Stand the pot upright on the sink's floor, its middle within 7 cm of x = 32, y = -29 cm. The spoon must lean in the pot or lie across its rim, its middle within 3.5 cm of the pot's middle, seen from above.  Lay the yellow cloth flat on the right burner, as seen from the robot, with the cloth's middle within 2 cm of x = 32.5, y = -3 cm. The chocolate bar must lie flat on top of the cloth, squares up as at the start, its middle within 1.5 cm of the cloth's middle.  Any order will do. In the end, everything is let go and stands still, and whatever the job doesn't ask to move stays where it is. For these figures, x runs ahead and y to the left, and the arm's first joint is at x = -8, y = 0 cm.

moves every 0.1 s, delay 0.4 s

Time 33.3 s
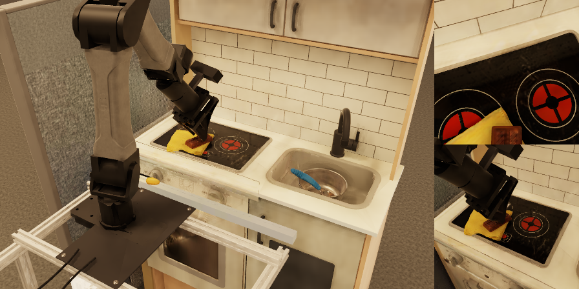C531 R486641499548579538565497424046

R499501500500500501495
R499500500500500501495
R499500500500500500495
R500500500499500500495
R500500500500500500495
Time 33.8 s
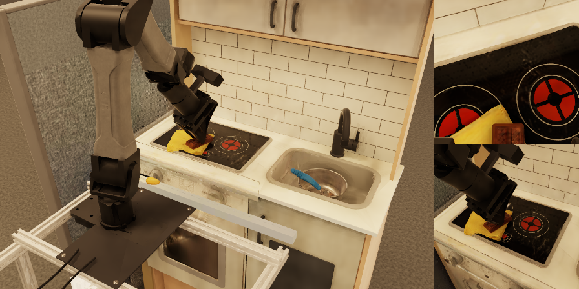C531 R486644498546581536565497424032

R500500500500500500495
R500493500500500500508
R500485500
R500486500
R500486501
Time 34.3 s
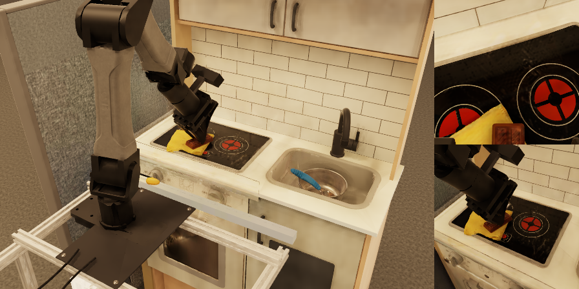C531 R486644499546581537565498424030

R501486502
R501486503
R501486504
R501486504
R502487505
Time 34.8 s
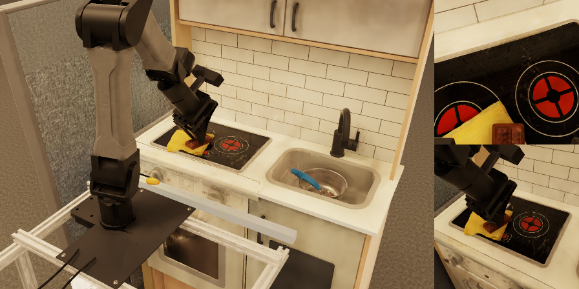C531 R486644498545583535565496424031

R502490505
R501496503
hold
hold
hold
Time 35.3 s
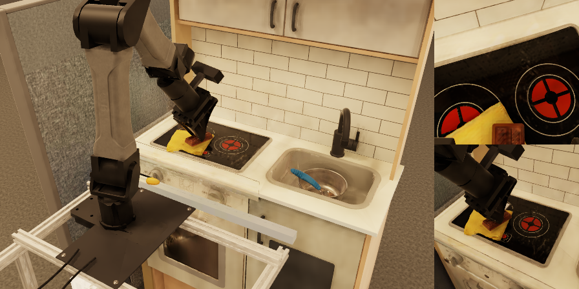C531 R486640499545581536565497424031

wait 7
R496501500499492500500
R493501502499485500500
R489502503499478500500
R488501504500474500500
R486499506502471501500
R484497510504470501500
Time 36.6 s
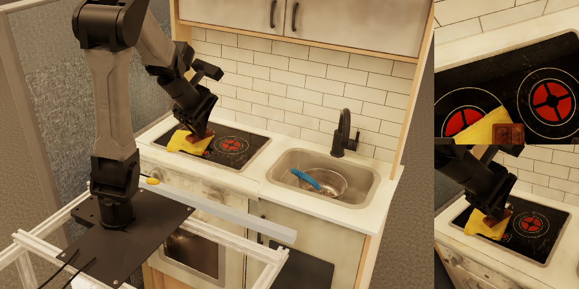C531 R485640499544582538568497427031

R486496513505470500500
R487497514506472499500
R491498511505479499500
R496501505503486499500
R499503500501492499500
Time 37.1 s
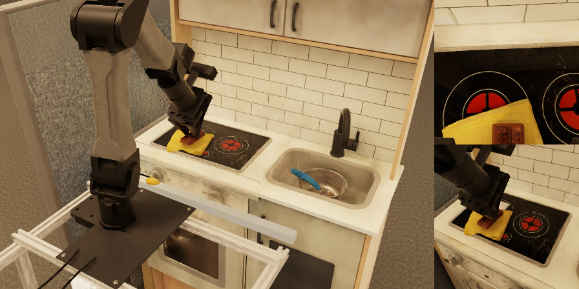C531 R481641500529583549587499451031

R501507496500496498500
R501509494498498498500
R502510493498498499500
R502507496
R502507496
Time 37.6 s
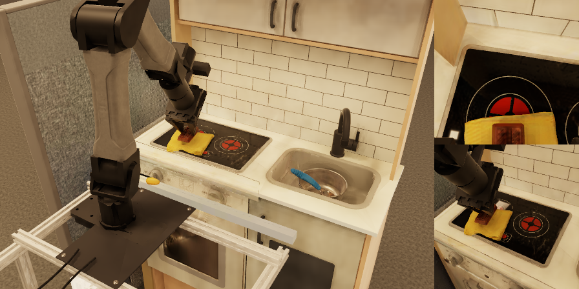C531 R479641502520581555594500465031

R502507496
R501507497
R501507497
R501507497
R501506497
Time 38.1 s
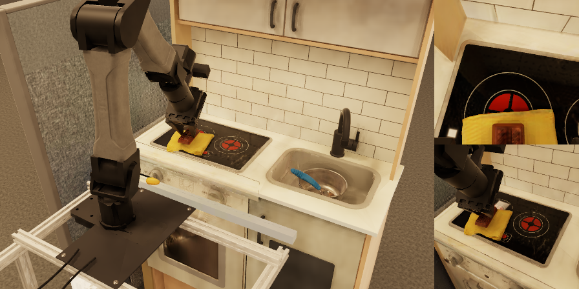C531 R479642501521581555594499466031

R500505498
R499503499
hold
hold
hold
R500501500500500500517
